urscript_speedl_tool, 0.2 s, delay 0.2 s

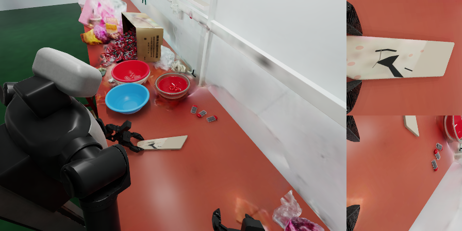R 218 719 181, 15 58 80, 98 0 -19, 92. L -194 950 620, 73 68 7, 9 1 -100, 67. Camera 966, 0 73 68, 100 0 0

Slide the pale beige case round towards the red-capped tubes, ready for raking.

speedl(in_tool([0.000, 0.000, 0.000, 0.00, 0.00, 0.00]), a=5) # right
rq_move(0) # right
speedl(in_tool([0.082, 0.076, 0.100, 0.48, 0.00, -0.48]), a=5) # left
rq_move(113) # left
